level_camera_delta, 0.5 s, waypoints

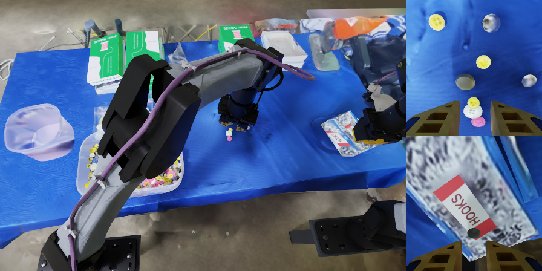R 441 484 242, -1 100 -1, 99 1 -13, 16. L 108 528 301, 0 100 0, 95 0 -33, 22. Camera 552, 4 89 45, 100 -4 0

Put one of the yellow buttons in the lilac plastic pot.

R500499501500500500499 L498516499499500501500
